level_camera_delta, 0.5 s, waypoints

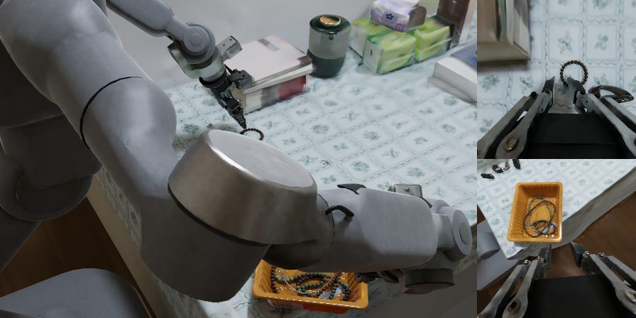R 229 784 647, 1 87 50, 100 -1 -1, 40. L 11 926 1281, 37 91 21, 49 0 -87, 26. Camera 957, 0 63 77, 100 0 0

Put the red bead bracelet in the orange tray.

R500500500500500500501 L507522504500499500497
